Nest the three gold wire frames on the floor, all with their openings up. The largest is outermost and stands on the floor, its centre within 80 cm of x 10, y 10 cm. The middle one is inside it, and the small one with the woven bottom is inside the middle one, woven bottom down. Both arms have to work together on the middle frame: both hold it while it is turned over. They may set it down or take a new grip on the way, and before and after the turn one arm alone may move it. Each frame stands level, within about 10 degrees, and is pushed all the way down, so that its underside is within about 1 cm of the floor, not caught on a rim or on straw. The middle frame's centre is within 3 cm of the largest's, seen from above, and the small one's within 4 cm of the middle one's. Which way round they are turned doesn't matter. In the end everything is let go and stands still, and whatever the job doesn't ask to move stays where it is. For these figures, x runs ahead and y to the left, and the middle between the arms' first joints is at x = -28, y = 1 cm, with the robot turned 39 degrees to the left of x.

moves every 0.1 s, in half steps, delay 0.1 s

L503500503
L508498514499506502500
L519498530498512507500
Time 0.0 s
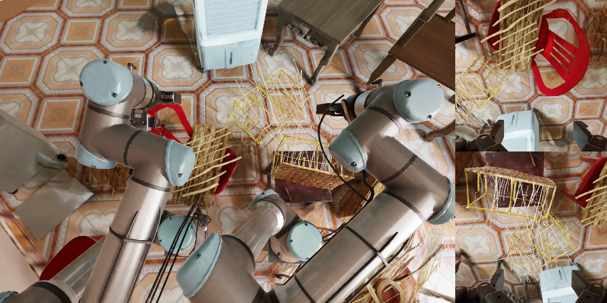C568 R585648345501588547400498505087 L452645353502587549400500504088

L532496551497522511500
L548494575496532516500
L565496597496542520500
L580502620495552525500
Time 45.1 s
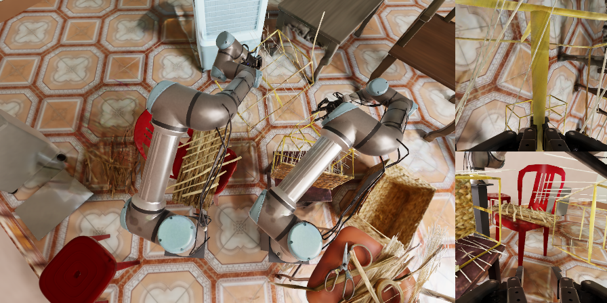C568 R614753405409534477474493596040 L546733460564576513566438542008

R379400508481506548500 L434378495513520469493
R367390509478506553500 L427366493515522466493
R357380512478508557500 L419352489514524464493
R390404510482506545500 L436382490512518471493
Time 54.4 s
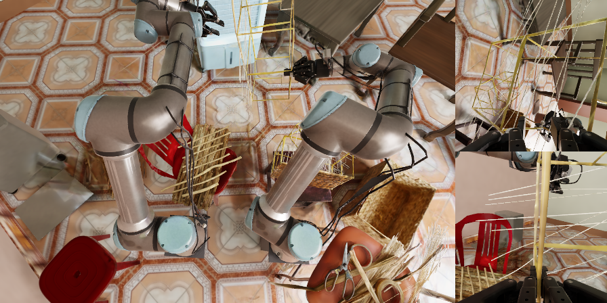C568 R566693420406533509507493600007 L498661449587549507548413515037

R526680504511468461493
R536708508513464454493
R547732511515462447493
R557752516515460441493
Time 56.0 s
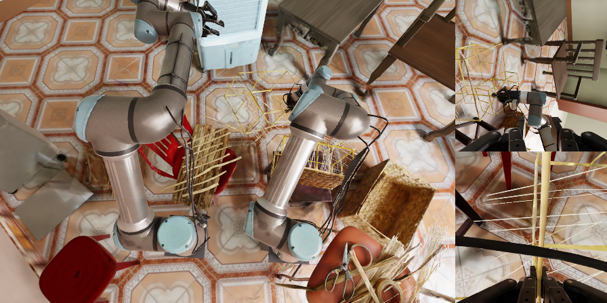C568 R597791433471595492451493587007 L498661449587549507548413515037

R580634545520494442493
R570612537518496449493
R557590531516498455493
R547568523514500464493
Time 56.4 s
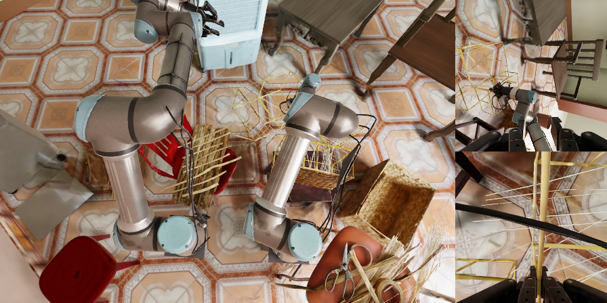C568 R606806438495600499448498585007 L498661449587549507548413515037

R532548515511500474493
R520530511507500483493
R509518503503500491493
R504510501
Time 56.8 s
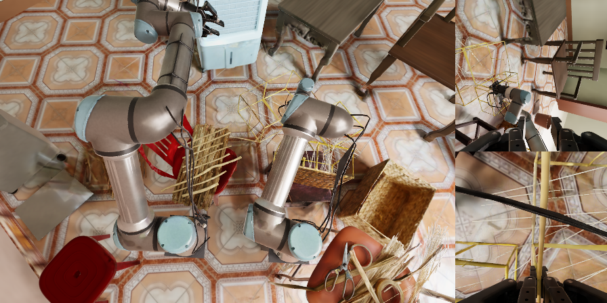C568 R610811440505600503448500585007 L498661449587549507548413515037

R500506500
R499504498
hold
hold
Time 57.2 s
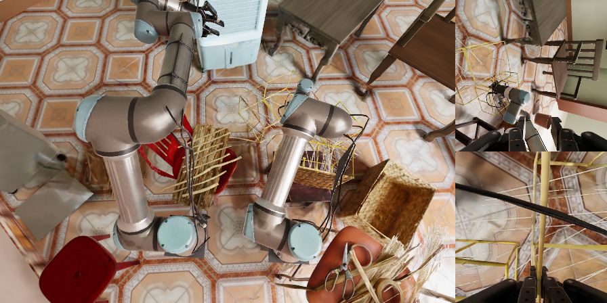C568 R611812440506600503448500585007 L498661449587549507548413515037

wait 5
R501508502
R500516500
R502528499502500501493
R502536501505500503493
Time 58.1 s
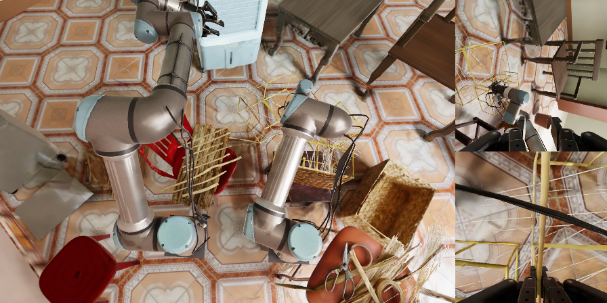C568 R610814439506600503448501585007 L498661449587549507548413515037

R504538501505500503493
R504540501505500503493
R504534501
R504528501
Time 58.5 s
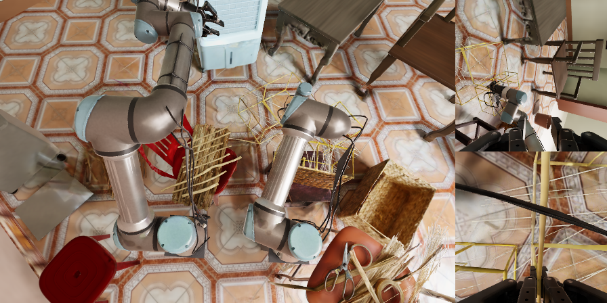C568 R610818439505600505448499585007 L498661449587549507548413515037

R505518503502500501514
R503512503502500501507
R503506503502500501533
R503502503502500499533
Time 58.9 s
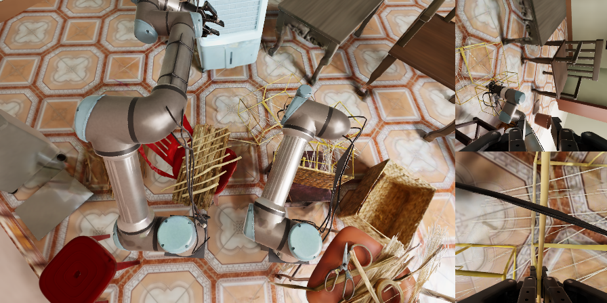C568 R611821439504600506448498585009 L498661449587549507548413515037

R502498501502500499530
R502498501500500500522
R504470499500500500517
R507442496
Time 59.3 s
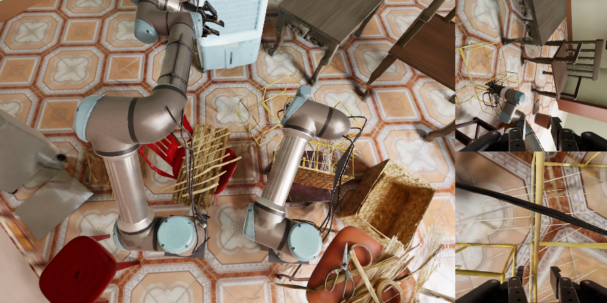C568 R611821439505600506448497585040 L498661449587549507548413515037

R527416486496498501500
R546398478494498502500
R549412477494498502500
R547430477494498500500
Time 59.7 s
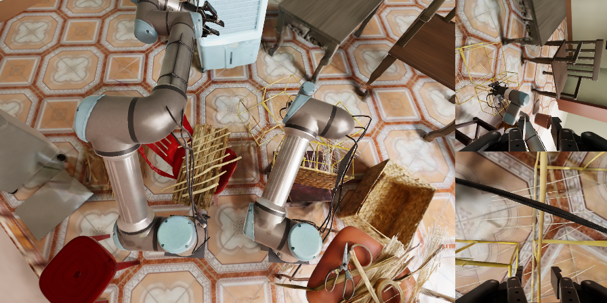C568 R614811438504600505447498585040 L498661449587549507548413515037

R533454484
R522472489
R513484494
R508490498
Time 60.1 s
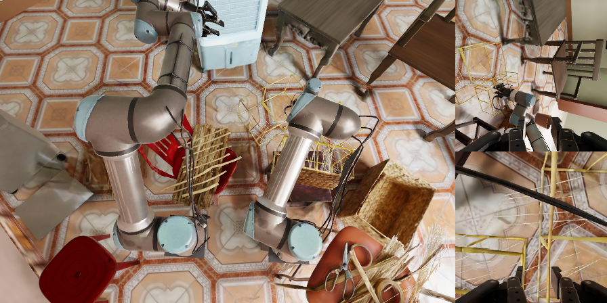C568 R618806436504600503447500585040 L498661449587549507548413515037

R504494499
hold
hold
hold
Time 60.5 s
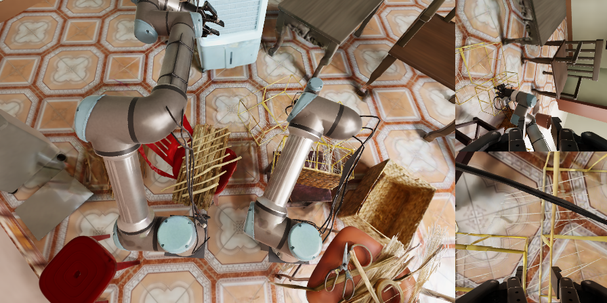C568 R618805436504600503447500585040 L498661449587549507548413515037

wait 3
R533508492
R621522465499502502500
R737540421497504505500
R723538424497504503500
R801550377495504506500
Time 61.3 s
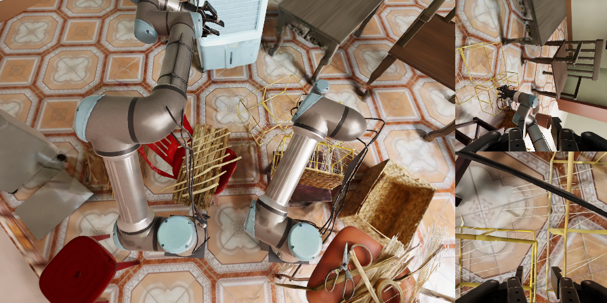C568 R635808431503600502448500585040 L498661449587549507548413515037

R730540399495504504500
R778550355495504506500
R709538384497504505500
R728542357497504505500
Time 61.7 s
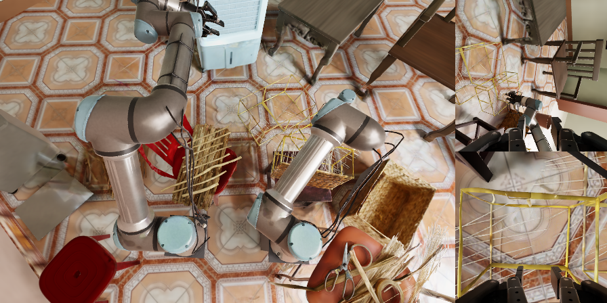C568 R666813417502600500449501586040 L498661449587549507548413515037

R665532391
R644530398
R596520429
R561514452
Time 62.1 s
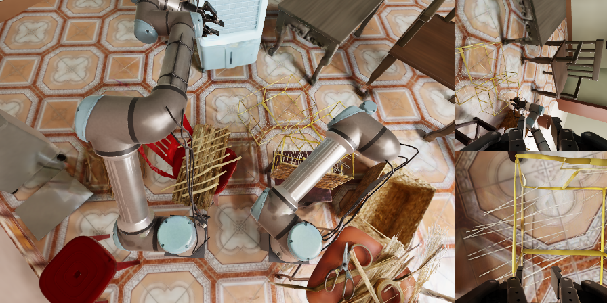C568 R686816404501600500450500587040 L498661449587549507548413515037

R534508473
R517506487
R508504493
R503504497
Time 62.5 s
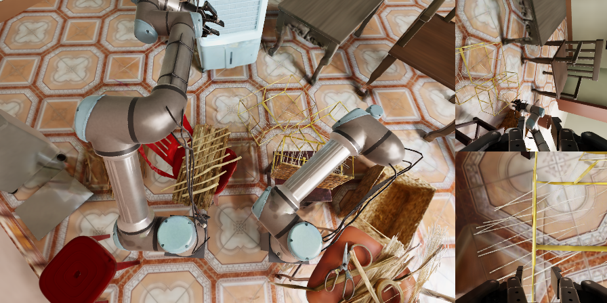C568 R690817401500600500450500587040 L498661449587549507548413515037

hold
hold
hold
hold
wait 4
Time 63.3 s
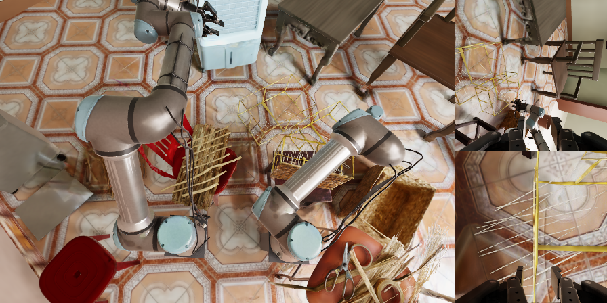C568 R690818401500600500450500587040 L498661449587549507548413515037

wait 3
R500508500
R500516500
R500528500
R500538500
R502544501
R502548501
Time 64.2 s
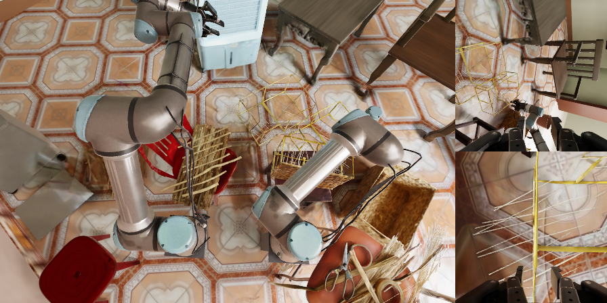C568 R690821401500600500450500587040 L498661449587549507548413515037

R502548499
R502548499
R500542500
R502538499
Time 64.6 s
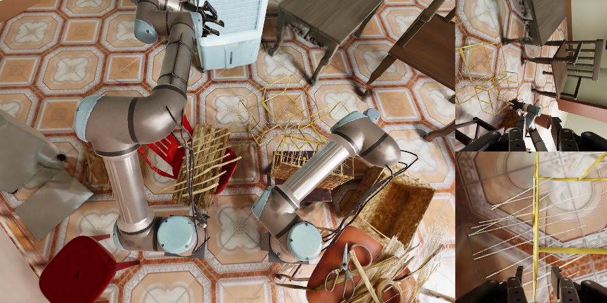C568 R690826401500600500450500587040 L498661449587549507548413515037

R502528499
R502520499
R502512499500500500460
R500506500500500500460
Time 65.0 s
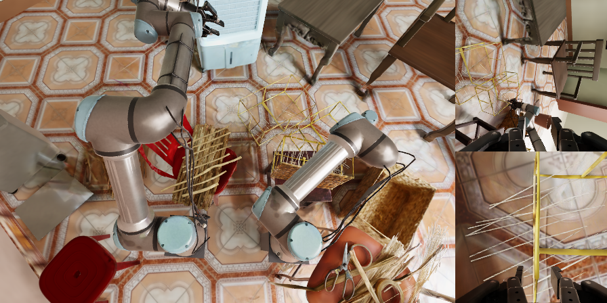C568 R690830401500600500450500587040 L498661449587549507548413515037

R500502500500500500460
R500498500
R500496500500500500469
R500494500500500500485
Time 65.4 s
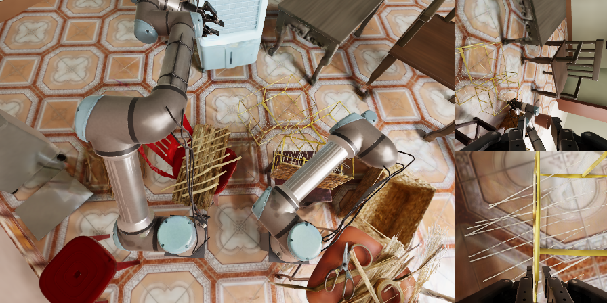C568 R690830401500600500450500587007 L498661449587549507548413515037

R500480500500500500493
R500464500500500500493
R500420500500500500493
R500380500502498499493
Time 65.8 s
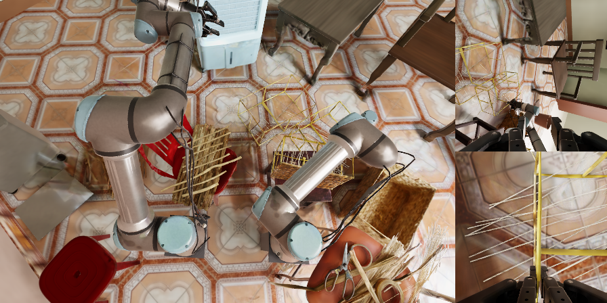C568 R690828401500600500450500587007 L498661449587549507548413515037

R496344499504498501493
R492320500504496501493
R492354500
R487348500506496500493
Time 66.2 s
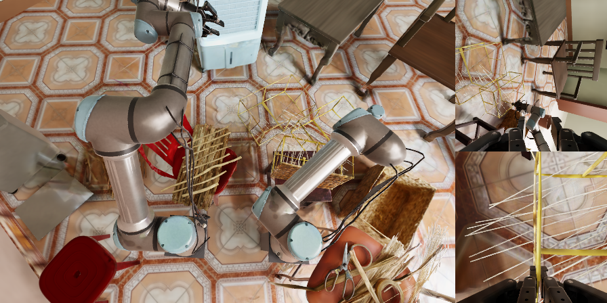C568 R690811401500600501449499586007 L498661449587549507548413515037

R483342499509494501493
R479336498511494501493
R476332497513492500493
R476348497513492500493
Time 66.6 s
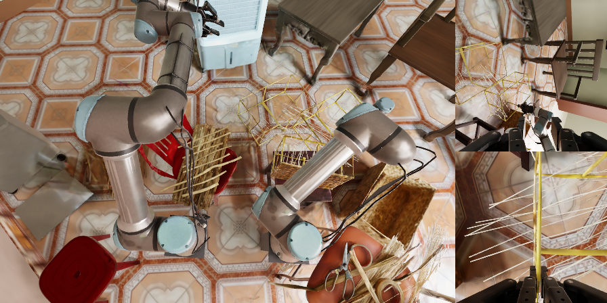C568 R688793401500600504447496585007 L498661449587549507548413515037

R476368497513492500493
R480398498511494501493
R484424496507496502493
R489450497
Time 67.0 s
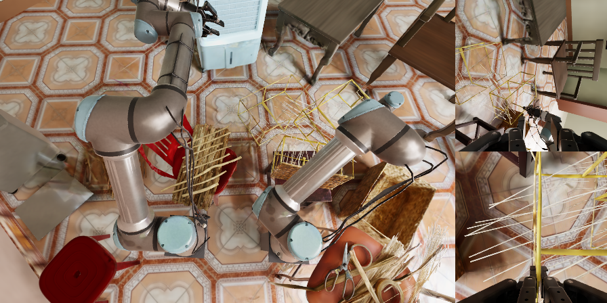C568 R685778401499600509445492583007 L498661449587549507548413515037

R493470498
R496482499
R498488499
R498490499
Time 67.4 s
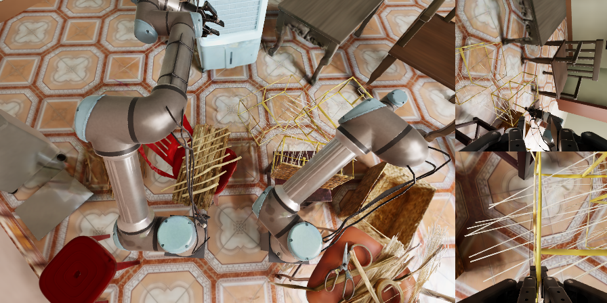C568 R685776401498599510444491583007 L498661449587549507548413515037

R498492499
R498494499
R499496498
hold
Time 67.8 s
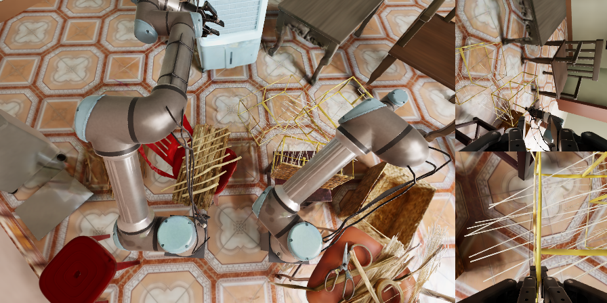C568 R685775401498599510444491583007 L498661449587549507548413515037

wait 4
R482500518
R436500559496500501493
R363498615494502502493
R284496668488504502493
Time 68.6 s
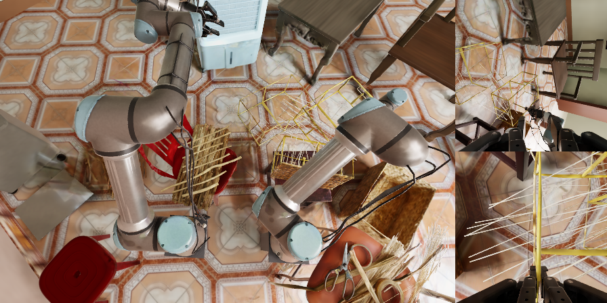C568 R681774404498600510445491583007 L498661449587549507548413515037

R306500647490504501493
R251498666488504502493
R309498621490502501493
R260496632487504500493
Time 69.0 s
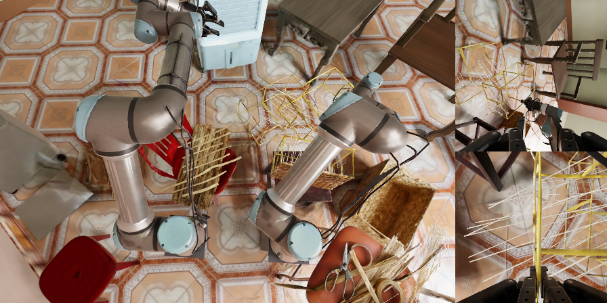C568 R655773424497600505446494584007 L498661449587549507548413515037

R314498596491502499493
R275496604489504499493
R268496596491504497493
R313498574493502498493
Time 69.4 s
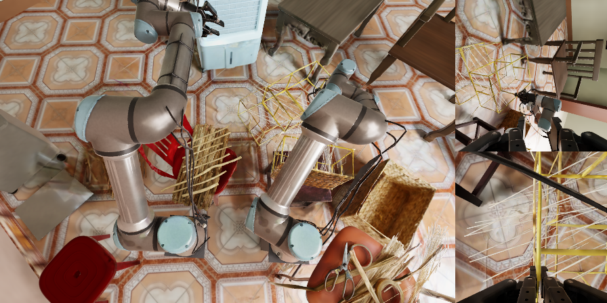C568 R630773436498600501447498585007 L498661449587549507548413515037

R344498556493502498493
R399500533
R439502519
R467502510
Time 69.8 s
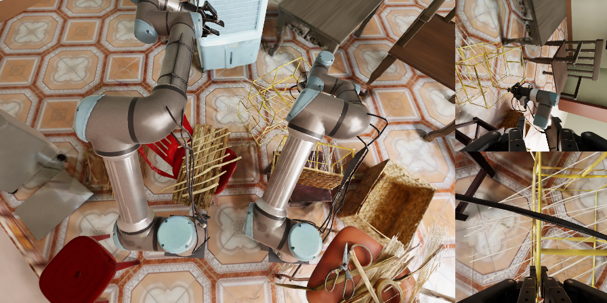C568 R612772443498600499448500585007 L498661449587549507548413515037

R485504505
R492504502
R496504501
hold
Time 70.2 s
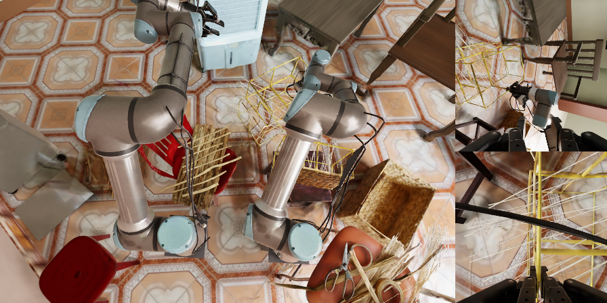C568 R610772443499600498448501585007 L498661449587549507548413515037

hold
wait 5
R502508501
R502516501
R502528501
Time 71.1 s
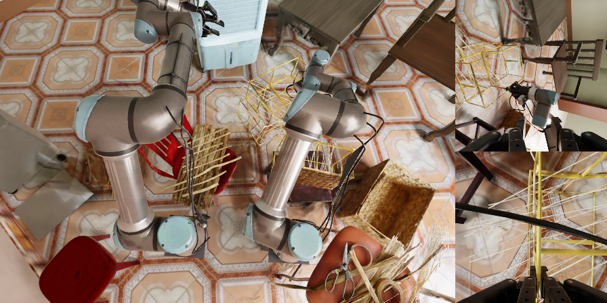C568 R610773443499600498448501585007 L498661449587549507548413515037

R502538501
R502542501
R501546502
R500548500
